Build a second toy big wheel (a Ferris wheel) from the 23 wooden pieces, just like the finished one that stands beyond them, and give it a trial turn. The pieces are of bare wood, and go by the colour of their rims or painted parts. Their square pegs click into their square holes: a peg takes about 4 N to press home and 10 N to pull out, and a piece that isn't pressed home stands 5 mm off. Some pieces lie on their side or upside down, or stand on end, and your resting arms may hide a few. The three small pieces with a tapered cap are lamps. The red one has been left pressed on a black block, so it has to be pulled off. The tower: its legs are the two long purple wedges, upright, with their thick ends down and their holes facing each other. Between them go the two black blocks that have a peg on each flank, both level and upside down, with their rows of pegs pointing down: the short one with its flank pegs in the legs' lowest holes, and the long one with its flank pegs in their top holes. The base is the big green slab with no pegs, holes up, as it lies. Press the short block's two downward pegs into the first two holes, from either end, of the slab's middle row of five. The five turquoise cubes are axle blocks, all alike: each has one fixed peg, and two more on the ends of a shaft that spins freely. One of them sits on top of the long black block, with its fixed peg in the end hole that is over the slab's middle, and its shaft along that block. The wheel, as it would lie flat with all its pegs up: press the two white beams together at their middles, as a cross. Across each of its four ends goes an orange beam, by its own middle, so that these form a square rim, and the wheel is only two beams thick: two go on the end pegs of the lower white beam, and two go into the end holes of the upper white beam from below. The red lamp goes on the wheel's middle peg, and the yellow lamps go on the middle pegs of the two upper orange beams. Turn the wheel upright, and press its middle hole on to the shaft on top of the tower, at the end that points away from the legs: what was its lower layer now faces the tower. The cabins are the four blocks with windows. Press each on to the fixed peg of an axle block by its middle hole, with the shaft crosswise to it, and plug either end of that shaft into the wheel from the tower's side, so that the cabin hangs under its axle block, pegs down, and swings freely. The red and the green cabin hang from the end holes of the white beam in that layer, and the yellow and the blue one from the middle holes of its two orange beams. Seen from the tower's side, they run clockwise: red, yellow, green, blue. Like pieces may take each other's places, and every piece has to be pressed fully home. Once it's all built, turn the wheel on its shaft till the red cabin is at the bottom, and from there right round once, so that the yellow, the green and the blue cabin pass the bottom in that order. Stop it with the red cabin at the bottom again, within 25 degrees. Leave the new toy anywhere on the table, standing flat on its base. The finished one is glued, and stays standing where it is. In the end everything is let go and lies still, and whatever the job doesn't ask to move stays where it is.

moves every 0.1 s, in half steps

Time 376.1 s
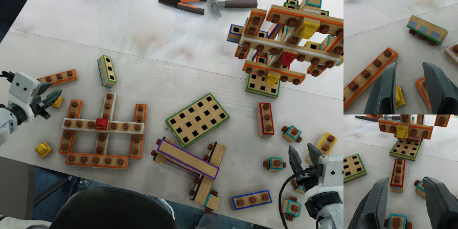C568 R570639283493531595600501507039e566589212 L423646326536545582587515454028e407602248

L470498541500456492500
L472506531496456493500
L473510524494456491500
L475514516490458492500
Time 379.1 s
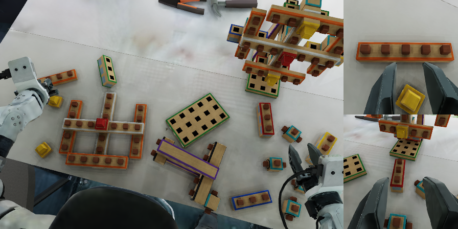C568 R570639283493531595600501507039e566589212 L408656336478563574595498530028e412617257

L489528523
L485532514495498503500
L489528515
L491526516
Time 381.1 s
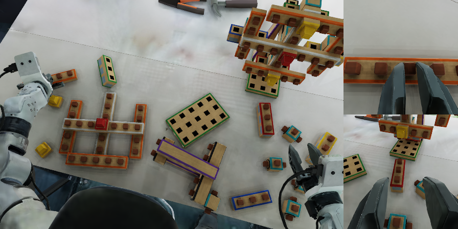C568 R570639283493531595600501507039e566589212 L405664344476564573595499532013e421620267

L503504497
L502504498
L502504498
L502504498
L502504498
hold
L502504498
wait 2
L511474495498502502490
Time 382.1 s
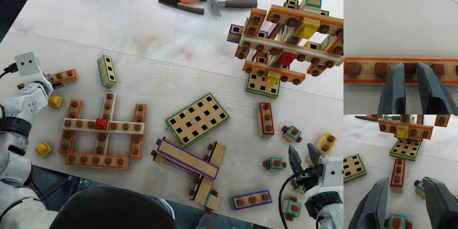C568 R570639283493531595600501507039e566589212 L405664344476564573595500531013e420620266

L521446493501504504490
L545436492504510507490
L559428499512512510490
L569430499513514512490
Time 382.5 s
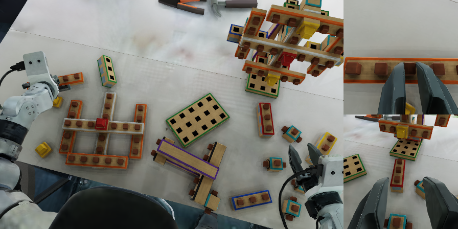C568 R570639283493531595600501507039e566589212 L412660340478566572597505526013e417619263

L548444504512508508490
L548448502510508506490
L553450499508508508490
L569446495507514511490
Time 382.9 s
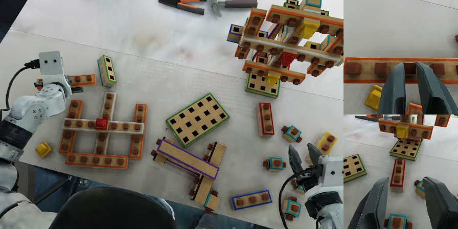C568 R570639283493531595600501507039e566589212 L423655338480565573598510517013e416618262

L548452502508508507490
L551468499501510506490
L560478495495510505490
L576480491491514506490e531518528
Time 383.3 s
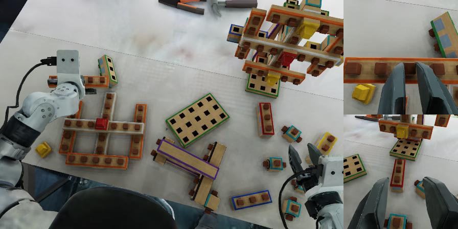C568 R570639283493531595600501507039e566589212 L434651336483566573598516509013e418618265

L550482495495508503490e525520519
L544486496493506504490
L541482499493506506490
L552492497490508502490
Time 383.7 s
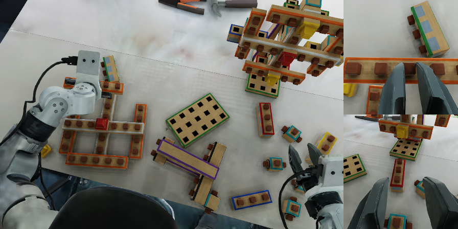C568 R570639283493531595600501507039e566589212 L445652333486571569598520499013e424621269

L540498495490506502490
L523494501
L515496503498498500490e525516509
L513498505500498500490e526522507
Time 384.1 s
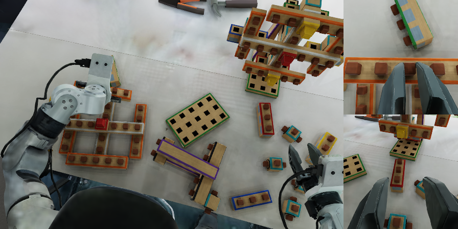C568 R570639283493531595600501507039e566589212 L453655331488577563597522491013e428623272

L512498510502498498490
L497492513504496501490
L504494509
L508496508502498498490
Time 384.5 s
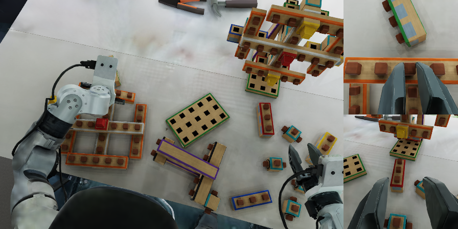C568 R570639283493531595600501507039e566589212 L454657331488578561597522490013e430625272

L510498508
L508496508e519512504
L504496509e517512502
L498492509
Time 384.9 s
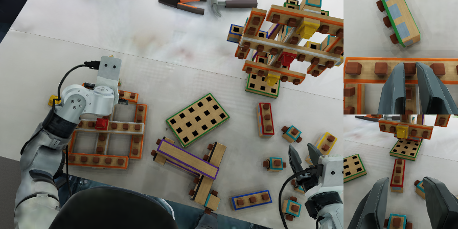C568 R570639283493531595600501507039e566589212 L456658331489578561597522490013e433627273

L495492507
L495492507
L495492507
L497492507
L497492507
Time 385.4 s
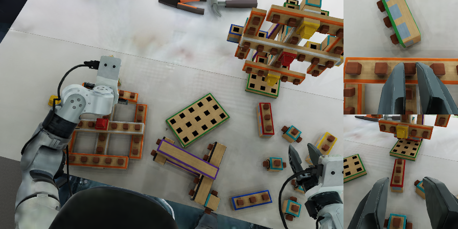C568 R570639283493531595600501507039e566589212 L456658331489578561597522490013e433627273

L497494505
L499494504
L501494504
L501494504
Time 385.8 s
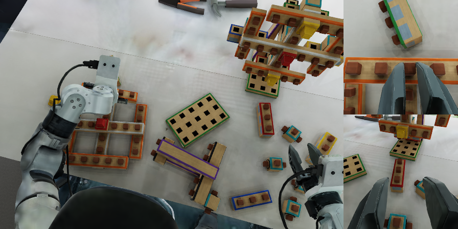C568 R570639283493531595600501507039e566589212 L455657331488578561597521491013e433627273

L500496502
L500496502
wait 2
L503496503497500503490
L503494503495498503490
L502500502493498504490
L505508495492502502490
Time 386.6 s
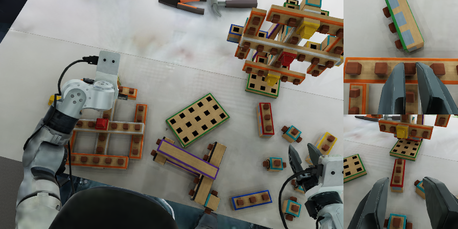C568 R570639283493531595600501507039e566589212 L455655333486578561597523493013e434626274

L503512495
L505516495
L503518497e509516496
L501520496e509518496
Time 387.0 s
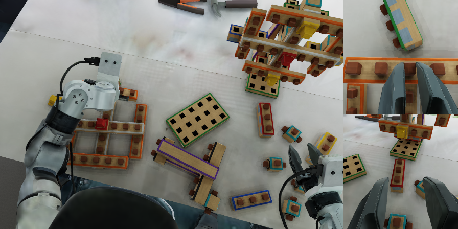C568 R570639283493531595600501507039e566589212 L456657333486579560597523492013e435626274

L497514495
L492508493
L496506491
L493504489
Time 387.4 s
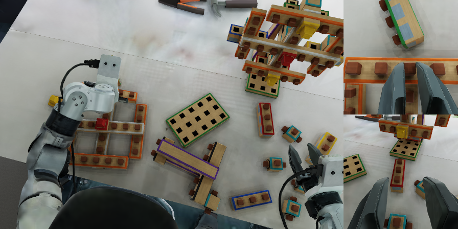C568 R570639283493531595600501507039e566589212 L455658332486579560597523492013e435628273

L492504492
L494506493
L494506493506500490490
L494506491514500480490
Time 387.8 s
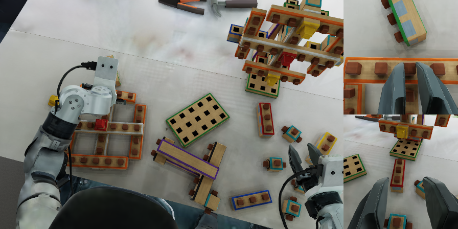C568 R570639283493531595600501507039e566589212 L454659331489578562598519493013e433629271

L496500493521500475490
L497500495523502476490
L497500495523502474490
L495498495523502474490
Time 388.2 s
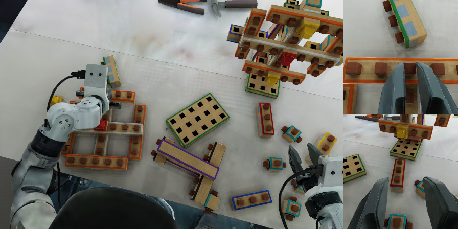C568 R570639283493531595600501507039e566589212 L452659329500570572600505495013e427633264

L500498500515500484490
L505496503507500494490
L505498503
L504502501
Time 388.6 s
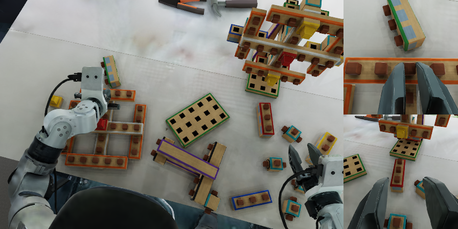C568 R570639283493531595600501507039e566589212 L452658330503566575600501495013e425635261

L504504499
L502504500
L502504500
L502504500
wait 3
L502506498
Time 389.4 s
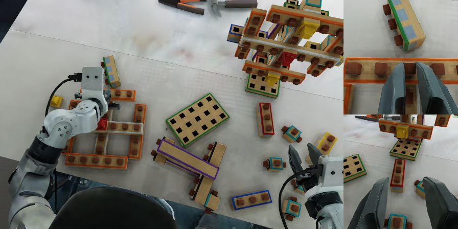C568 R570639283493531595600501507039e566589212 L453659330503566575600501495013e425635261

L502510498498502500490
L501518494496502501490
L500524492492502502490
L499532488490504502490
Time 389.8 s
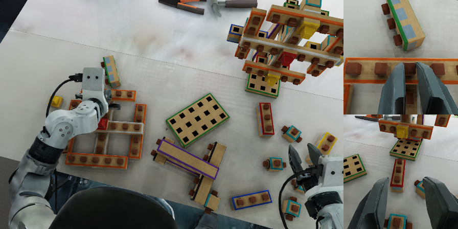C568 R570639283493531595600501507039e566589212 L453660330504566575600500495013e426635261

L498538482487504505490
L498538482489504505490
L498536480489504505490
L498532482488504503490
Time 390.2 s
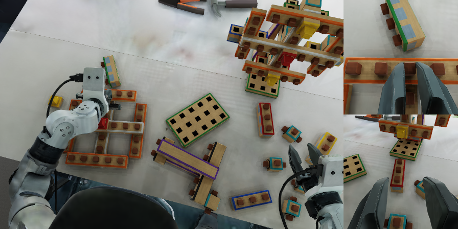C568 R570639283493531595600501507039e566589212 L453660330504566575600501494013e426635261

L497516488494500501490
L497502497500498498490
L499504496
L499506494
L497508495
L499506494
L499506494
L499508494
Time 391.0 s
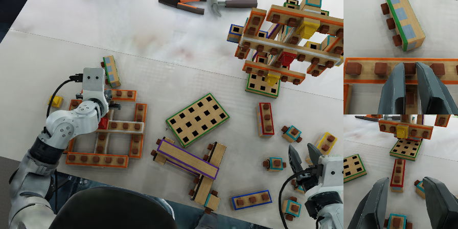C568 R570639283493531595600501507039e566589212 L453660330504566575600500495013e426635261

L499506494
L499506494
L499506496
L499508496
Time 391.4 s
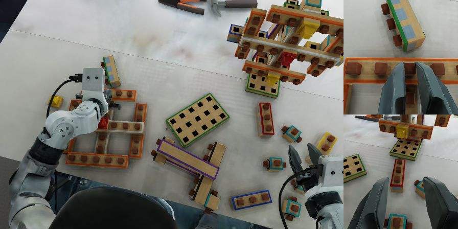C568 R570639283493531595600501507039e566589212 L453660330504565576600499495013e426635260

L499508496
L499506496
L499506496
L500506498
L500504498
L500504498
L500502498498500502514
L500500500500500500509
L502498502502500500506
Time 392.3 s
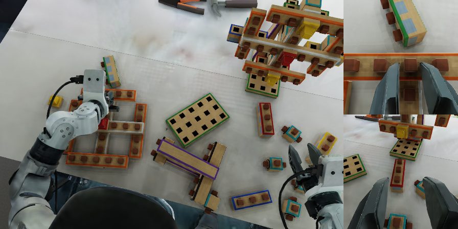C568 R570639283493531595600501507039e566589212 L453661329504567574600501494022e425635260

L501490506
L493462504504500499500
L486436501502502500500
L458442497500504498534
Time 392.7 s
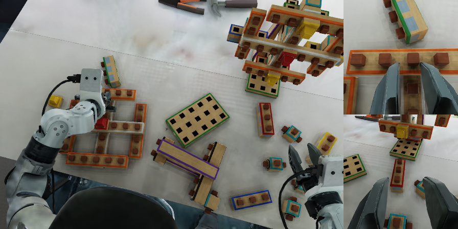C568 R570639283493531595600501507039e566589212 L451658328504570572600502493029e423633260

L438458497501506496534
L433476494501506496520
L434482496503508495500
L428482500503508497500
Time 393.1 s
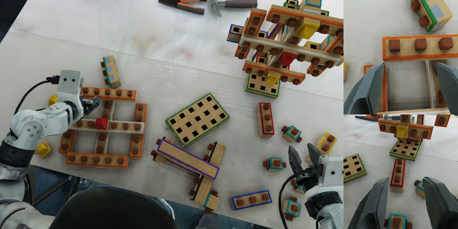C568 R570639283493531595600501507039e566589212 L439659324509574567599500487055e416627255

L427480502504506499500
L427478502504506499500
L427480502506506499500
L428478506508506500500
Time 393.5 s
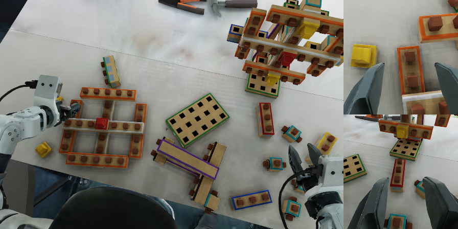C568 R570639283493531595600501507039e566589212 L426661319513578562598498482055e410621250

L452474515510504500500
L461472517511504502500
L462474515509504502500
L460476513509504502500
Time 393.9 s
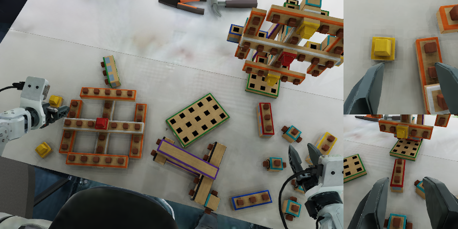C568 R570639283493531595600501507039e566589212 L419661318515578560598497480055e408618248

L465476516511502502500
L470476515511502502500
L475476516509502504500
L477474515509502504500
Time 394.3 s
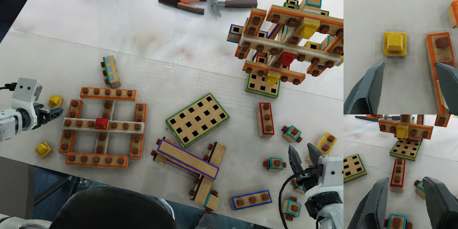C568 R570639284493531595600501507039e566589212 L415661318516579560598496479055e408616247

L477476515509502504500
L479478515509504504500
L481478515509502504500
L485478516509502504500
